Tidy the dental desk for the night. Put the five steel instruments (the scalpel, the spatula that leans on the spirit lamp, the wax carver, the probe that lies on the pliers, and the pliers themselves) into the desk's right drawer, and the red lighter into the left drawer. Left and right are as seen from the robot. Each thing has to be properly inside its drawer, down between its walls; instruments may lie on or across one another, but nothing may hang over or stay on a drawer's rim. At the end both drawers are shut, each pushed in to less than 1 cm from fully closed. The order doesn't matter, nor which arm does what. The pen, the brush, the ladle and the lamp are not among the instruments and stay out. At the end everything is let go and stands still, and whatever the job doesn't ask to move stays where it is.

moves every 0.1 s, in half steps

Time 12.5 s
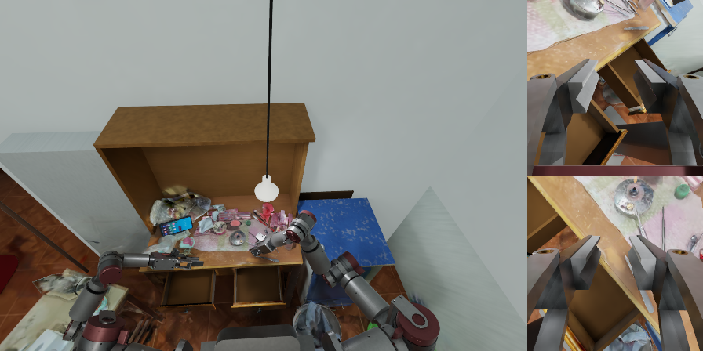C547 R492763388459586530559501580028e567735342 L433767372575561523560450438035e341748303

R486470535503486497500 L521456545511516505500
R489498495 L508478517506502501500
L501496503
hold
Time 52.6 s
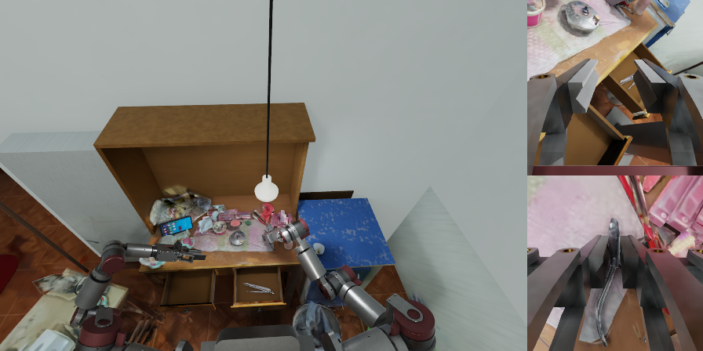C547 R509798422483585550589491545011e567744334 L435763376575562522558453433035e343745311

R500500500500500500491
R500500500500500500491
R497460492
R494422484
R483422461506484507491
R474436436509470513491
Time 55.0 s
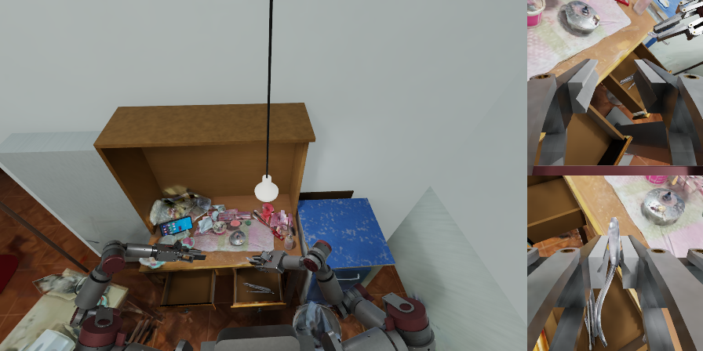C547 R490783374440573533542494590011e581762321 L435763376575562522558453433035e343745311

R488724431487488466490e514532449
R506696430492488470490e514528454
R511628448494492480490e509516471
R506550478498498490490e501506489
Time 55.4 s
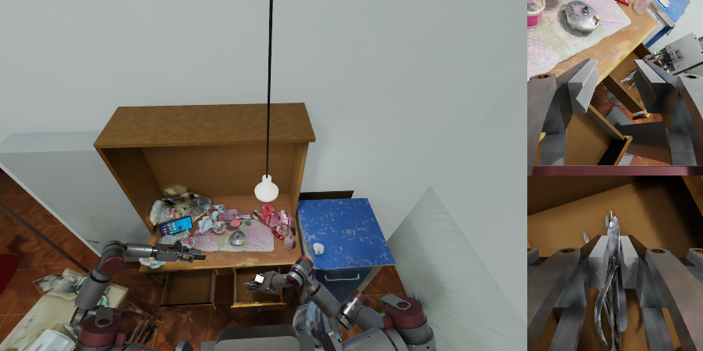C547 R490817362454585524535492593011e584767314 L435763376575562522558453433035e343745311

R500508496
hold
hold
hold
R500506500
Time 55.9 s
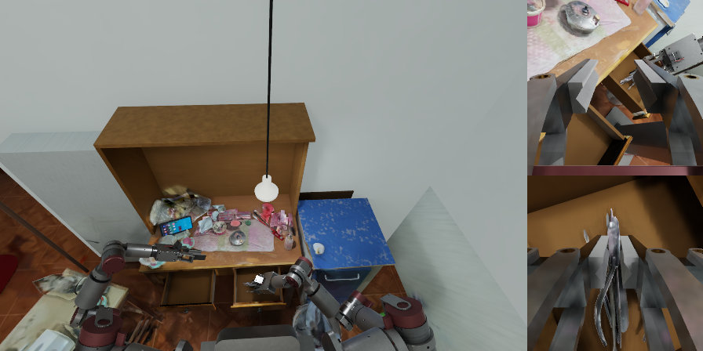C547 R490817362454585525535491593011e583767313 L435763376575562522558453433035e343745311

R500512500
R500510500499498502517
R500504500499498502517
R502502501500500500513
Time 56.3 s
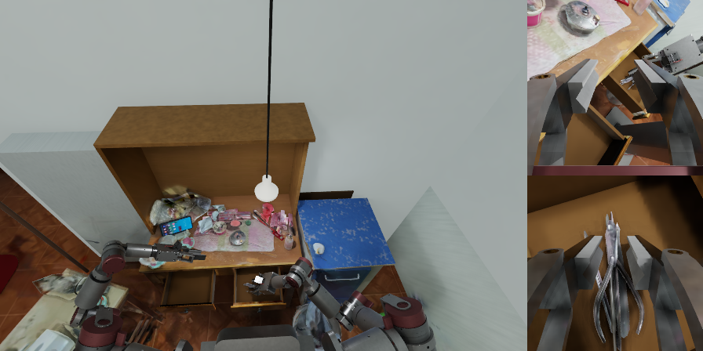C547 R489818362453585525534492594025e584768313 L435763376575562522558453433035e343745311

hold
hold
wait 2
R500456500
R502412501
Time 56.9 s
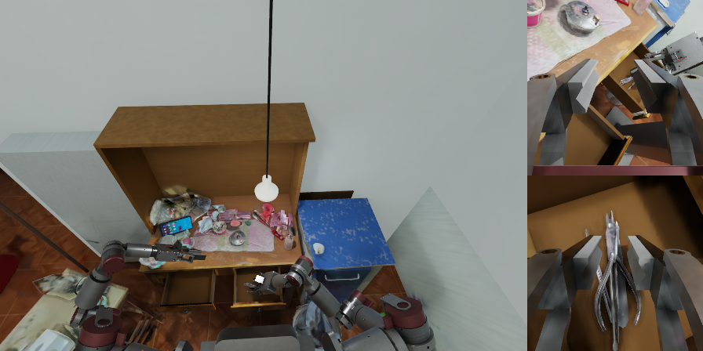C547 R491813362454585524534492594026e582766315 L435763376575562522558453433035e343745311

R499394506
R499396506500502500500
R514406528498510495500e466450566
R529416548498518490500e467438573
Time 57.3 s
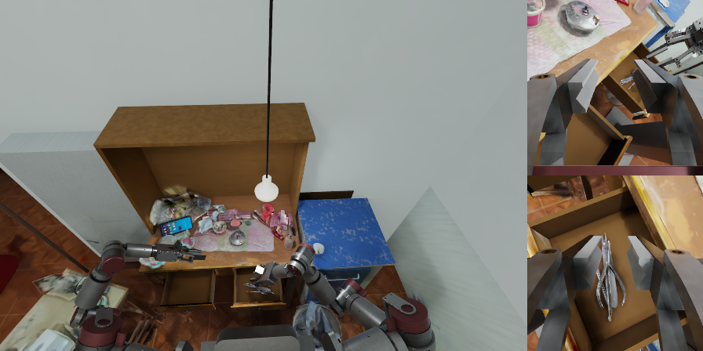C547 R493793365457587525539493592026e576759324 L435763376575562522558453433035e343745311

R518448537501510494500
R501482512
hold
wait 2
R503498517500504500500e497496503
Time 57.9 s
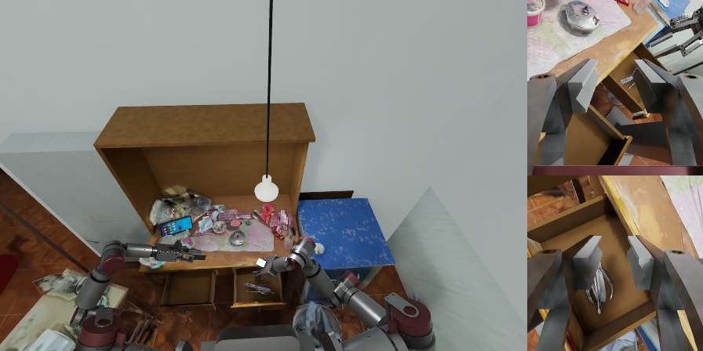C547 R495789369460588527542492590026e573754330 L435763376575562522558453433035e343745311

R514492557501514498500e492488507
R531486606501526498500e484476515
R550486637502534496500e481466522
R568492645499536493500e477458527
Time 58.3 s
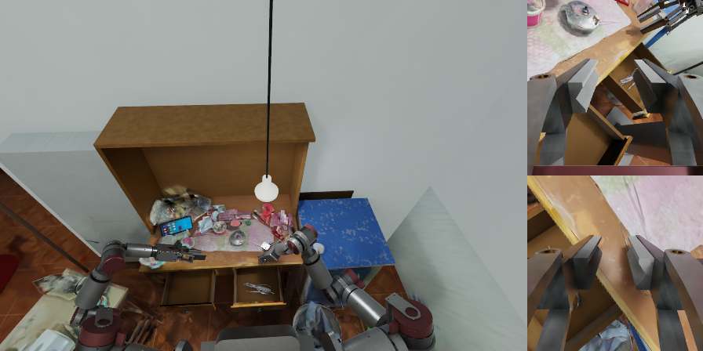C547 R504787393469589534559490580026e570749333 L435763376575562522558453433035e343745311

R582502634496534489500e474450528
R587512608491530485500e475446526
R582522579488522483500e477444527
R567524550488514483500e481448522
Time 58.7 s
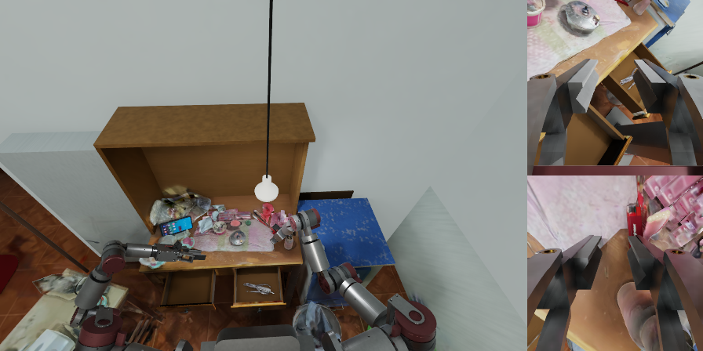C547 R522791413486594532572487568026e566738338 L435763376575562522558453433035e343745311

R552524526489506486500e484456517
R534518511490502489500e488466512
R516512503494500493500e494478508
R503500503e498492504
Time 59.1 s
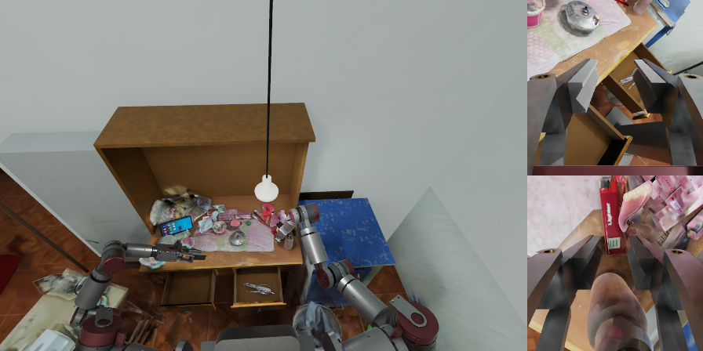C547 R528795416493596527572486568026e564732340 L435763376575562522558453433035e343745311

hold
hold
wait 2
R502502501498498499500
R503504499498496499500
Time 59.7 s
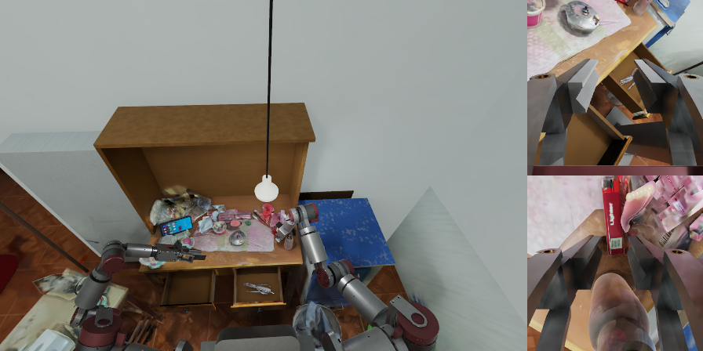C547 R528795416494596526571486569026e564732341 L435763376575562522558453433035e343745311

R503502499498494499500
R503504499498494499500
R503504499498496499500
R502504501
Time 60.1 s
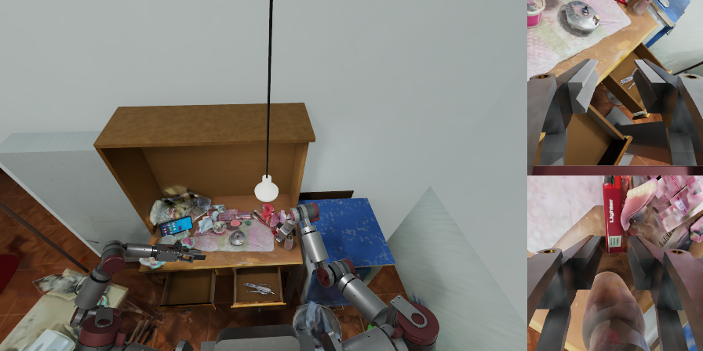C547 R528796416493597525568486572026e564732341 L435763376575562522558453433035e343745311

R500504500
R500504500
R500506500
hold
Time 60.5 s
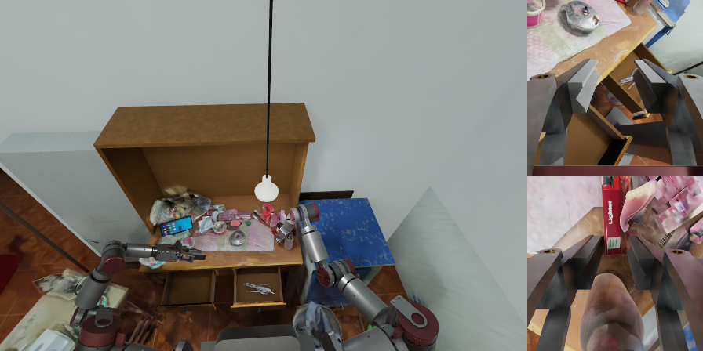C547 R528796416493597525568486572026e564732341 L435763376575562522558453433035e343745311

R500504500
R500504500
R501504498
R501506498e511508505
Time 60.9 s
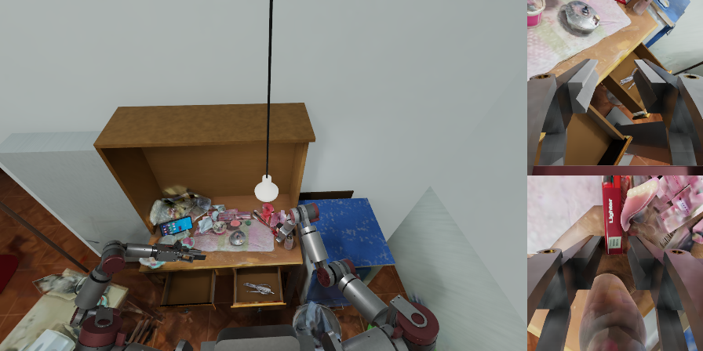C547 R528797416493597525568486572026e565732341 L435763376575562522558453433035e343745311

R500504500e511506505
R504504502
R500504500
R500504500
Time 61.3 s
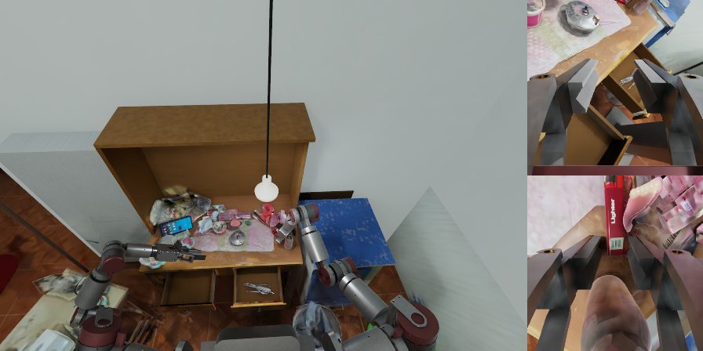C547 R528798416493597525568487572026e566733342 L435763376575562522558453433035e343745311

R500504500
hold
R501504498
R500506500
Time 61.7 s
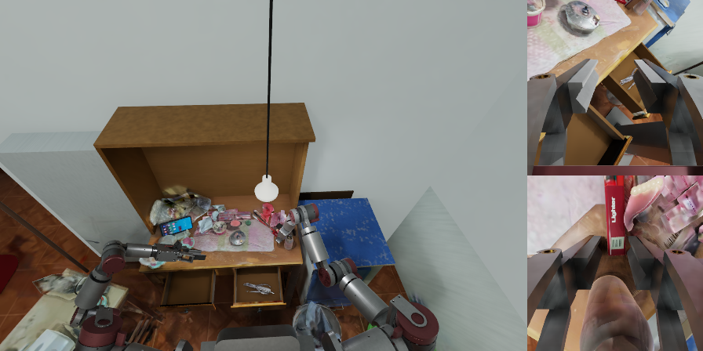C547 R528799416493597525568487572026e566733342 L435763376575562522558453433035e343745311

R500506500
R500504500
R500500500
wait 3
R500500500500500500485
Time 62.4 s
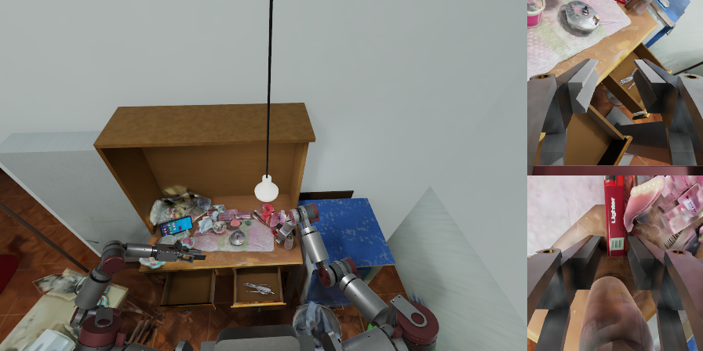C547 R528799416492597525568487572024e566733342 L435763376575562522558453433035e343745311

R501500498500500500485
R500500500500500500490
R500502500500500500494
R500500500500500500494
R501500498500500500494
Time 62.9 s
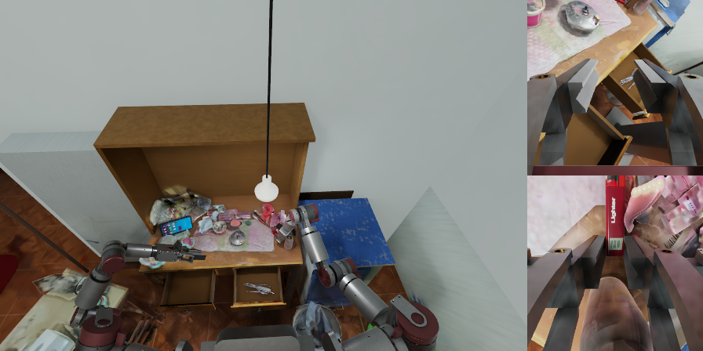C547 R528799416492597525568487572018e566733342 L435763376575562522558453433035e343745311

R496498494500500500504
R492496490
R480456477
R467420465
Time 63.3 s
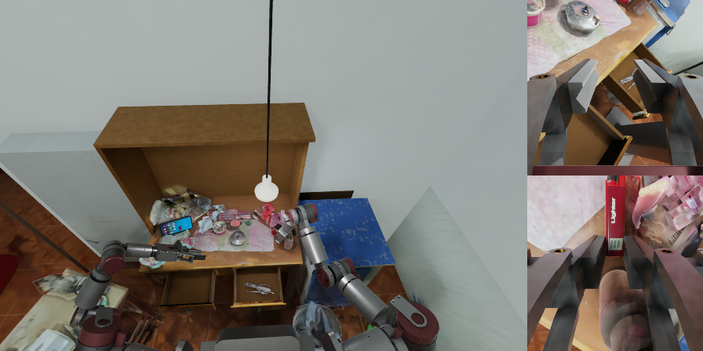C547 R526793412493597525569487572018e564733340 L435763376575562522558453433035e343745311

R460420444502484505500
R459432422501468512500
R461442412500466513500
R463444413502466514500
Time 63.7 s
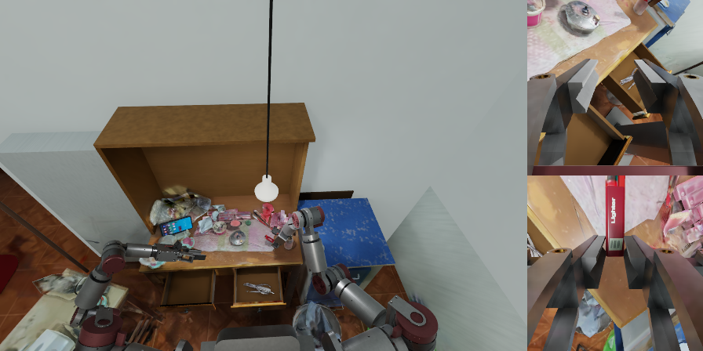C547 R518778397480595524552490585018e560735336 L435763376575562522558453433035e343745311

R463442413502466514500e506518492
R463442413500466513500e508510502
R481468454501480507500
R496492489
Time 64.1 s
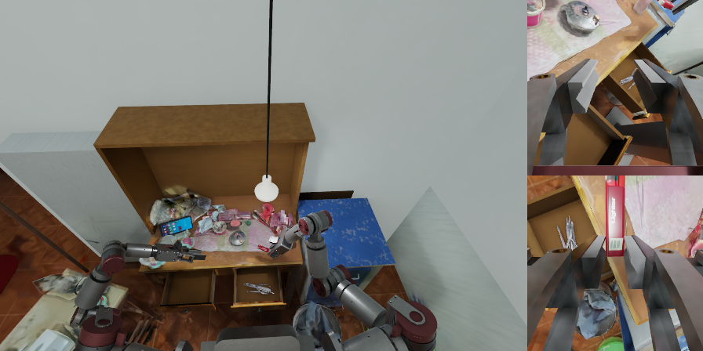C547 R511769383469593519536493593018e560737334 L435763376575562522558453433035e343745311

hold
hold
hold
R489508504502494501500e502502501
R461530513503480503500e506508501
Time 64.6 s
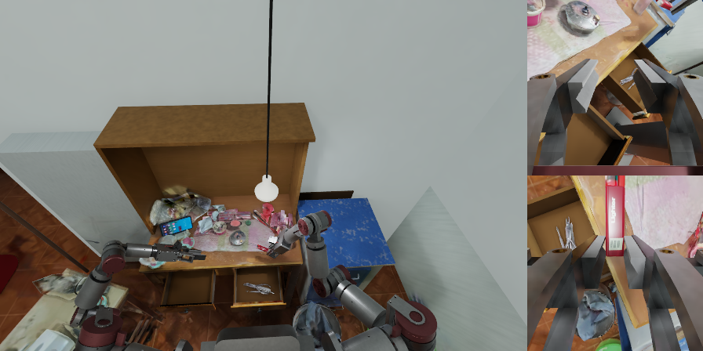C547 R509771384468593519531492595018e560737334 L435763376575562522558453433035e343745311

R430558519503464508500e509512500
R414576516501460512500e512514499
R413580508500464515500e513516500
R427570502499472517500e513514500
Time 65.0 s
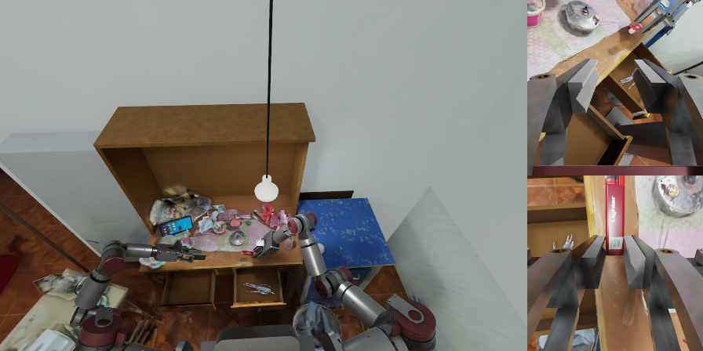C547 R491786387455589509504492600018e562740334 L435763376575562522558453433035e343745311

R455546497498486510500e509510500
R484520497e503504499
hold
hold
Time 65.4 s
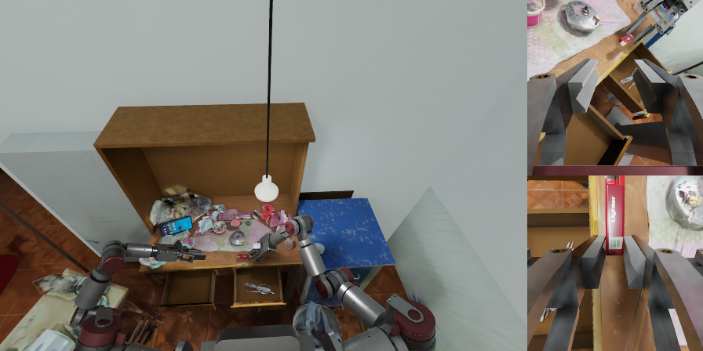C547 R488790386452588506501493600018e563741334 L435763376575562522558453433035e343745311

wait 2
L508504502500504500500e504500506
L529510504504512502500e516498523
L555518510509522504500e532496541
L577524513515532507500e546490558
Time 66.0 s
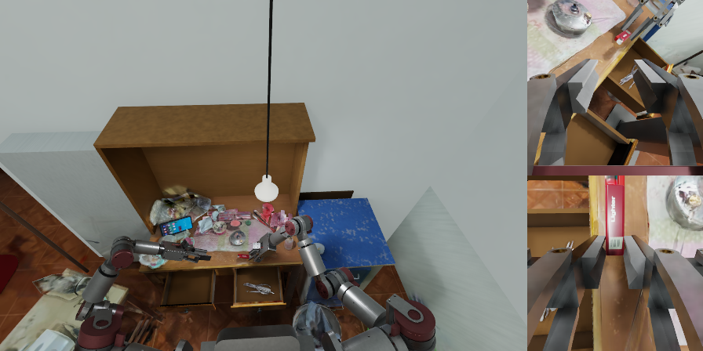C547 R488790386452588506500493600018e563741334 L442767377576563516551459424035e348744317

L592528516519538511500e558482570
L599530519525542513500e566472576
L596530520526544516500e571462576
L584530523527542519500e572456573
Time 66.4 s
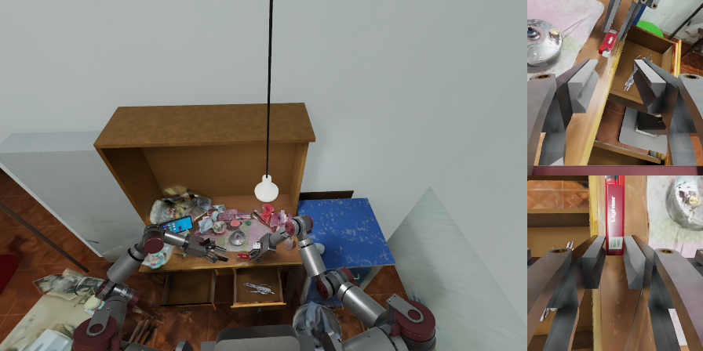C547 R488790386452588506500493600018e563741334 L461775381571570504526479406035e361738332

L572524526528538520500e569454560
L554520527525532518500e559456549
L538512524520524514500e546464534
L522504514514514508500e527478519
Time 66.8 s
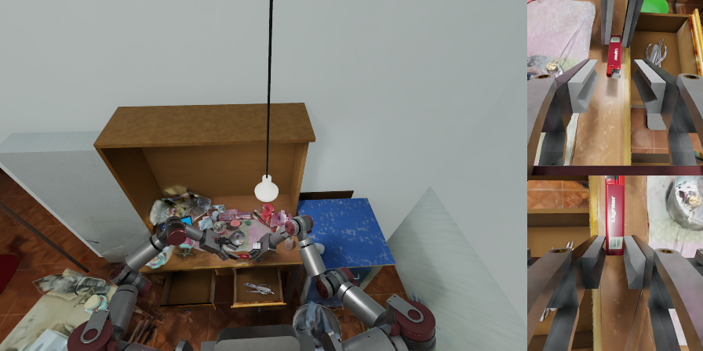C547 R488790386452588506500493600018e563741334 L471779386563578502507497400035e372730341

L508500506505504502500e510490507
hold
hold
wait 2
L513520501499502502500e514504502
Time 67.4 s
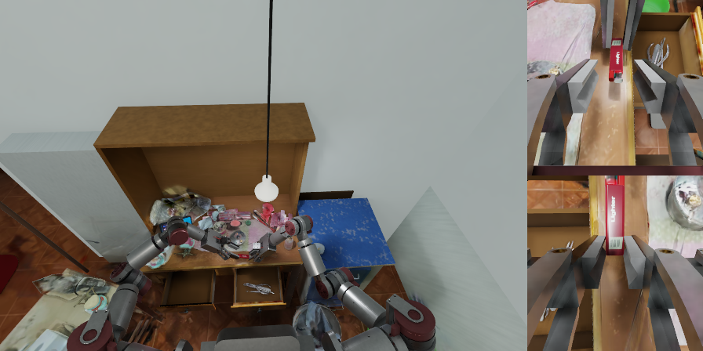C547 R488790386452588506500493600018e563741334 L473780386562578502505499400035e374730342

L535556501497506501500e539516502
L540562499498506499500e540520499
L522534495e521510498
L506508496
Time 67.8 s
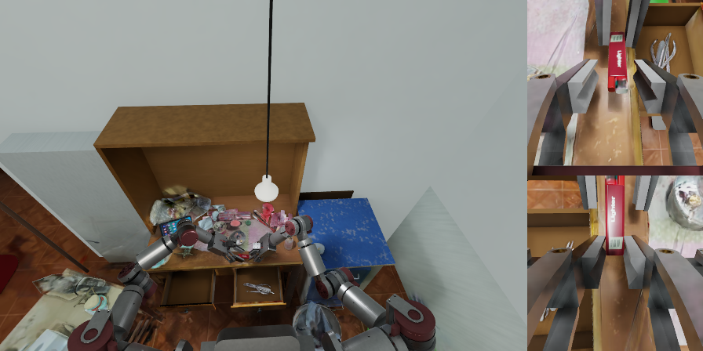C547 R488790386452588506500493600018e563741334 L478789386562578500502498400035e379732342

hold
hold
hold
L500500500499500502474
L500500500499500502474
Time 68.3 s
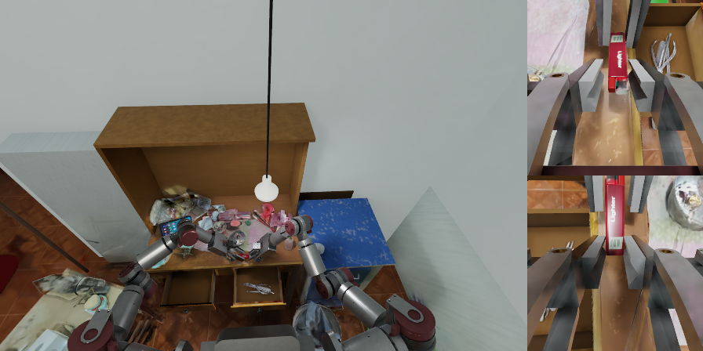C547 R488790386452588506501493600018e563741334 L478789386562578500503498400021e379732342

L500500500500500500485
L500500500500500500493
L500500500500500500493
L500500500500500500493
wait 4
R502500501500500500516
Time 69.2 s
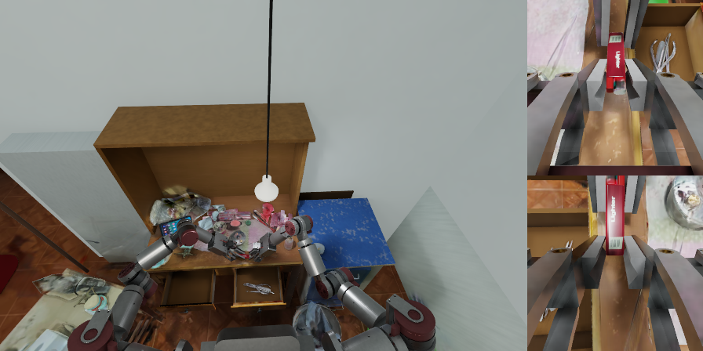C547 R488790386452588507501493600020e563741334 L478789386562578500502498400017e379732342

R500500500500500500516
R500500500499500502511
hold
hold
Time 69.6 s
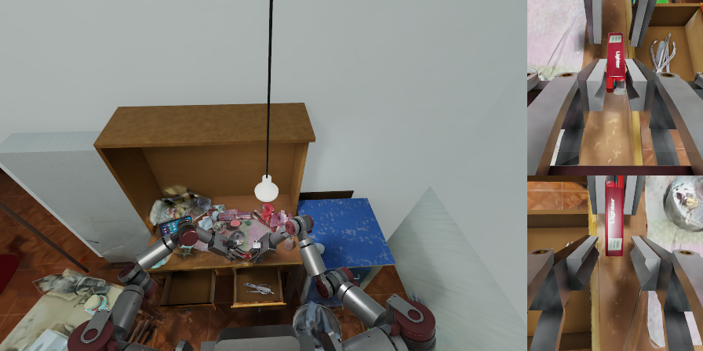C547 R488790386452587507500493600032e564741334 L478789386562578500502498400017e378731342

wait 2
R520462496 L474462495
R542424490 L447424491
R540420465 L427420486
R533428442 L418430478
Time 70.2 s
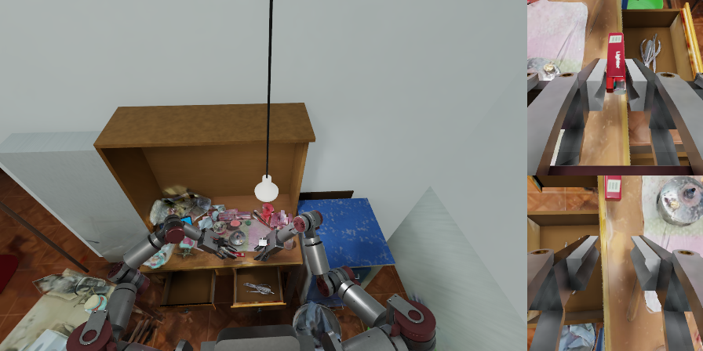C547 R495776381452587507501493600032e564740336 L467776382562578499502498400017e370728342

R516462461 L449464487
R502492490e506502505 L485492500
Re508502506
hold
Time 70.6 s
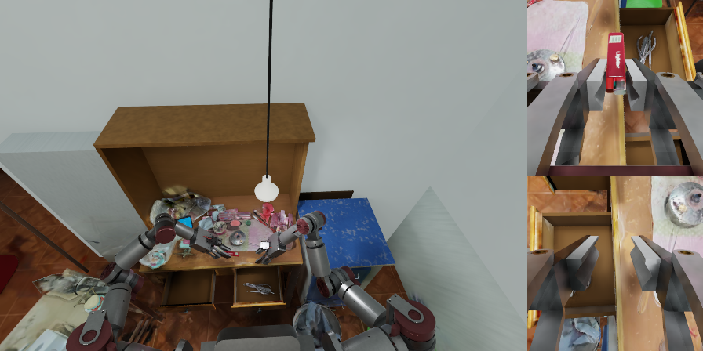C547 R496773377451587506500493600032e565741335 L463772382562578500502498400017e365727340

hold
hold
L497504497e497504497
L490518489496502494490e484516486
L479538475492504488490e468532470
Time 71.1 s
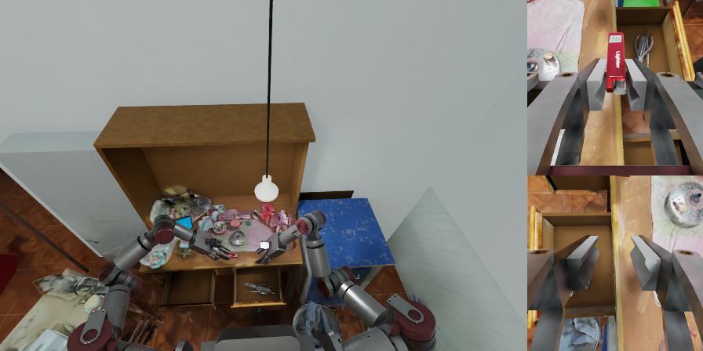C547 R496773377451587506500493600032e565741335 L461775380564576498500497400017e363729338

L466554465490502484504e451542453
L451564458490502482500e441546438
L438568454491498481490e432546423
L427570453491494481490e426538411
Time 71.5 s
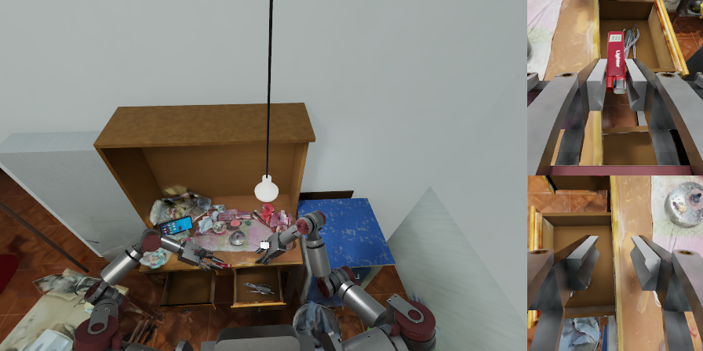C547 R496773378451587506500493600032e565741335 L451787371575566494498493400017e350737324

L416570453495492482504e425526404
L409564454500488487500e427514401
L405560457502486492490e432500403
L406554461502488495490e441486412
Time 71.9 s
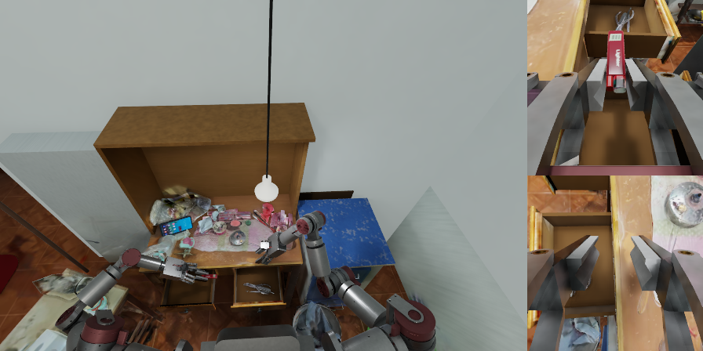C547 R496773378451587506500493600032e565741335 L433799363581558501504496400017e336740305

L410544466503488499490e451478425
L423534471504488502490e460476438
L442526478504492502490e472480454
L465516484499496502504e485486475
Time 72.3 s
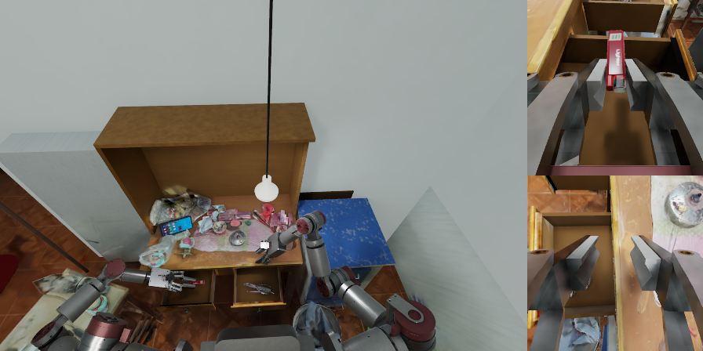C547 R496773378451587506500493600032e565741335 L419805358581558508510499401017e329736293

L485506493499498502490e494494493
L496502498500500500493
L500500500500500500494
L499500502500500500493
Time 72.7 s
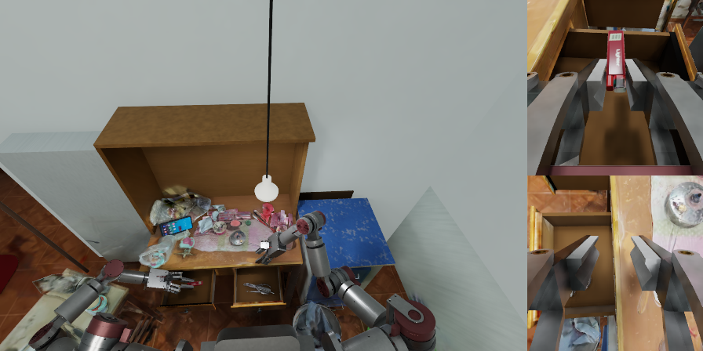C547 R496773378451587506500493600032e565741335 L418805358581559508511499401017e328735293

hold
hold
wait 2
L500512500
L501524498
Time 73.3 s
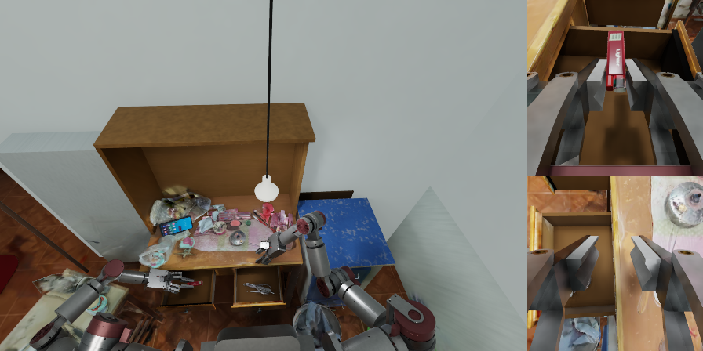C547 R496773378451587506500493600032e565741335 L418806359581558509511500401017e329736293

L503528499
L502528501
L500528500
L501528498
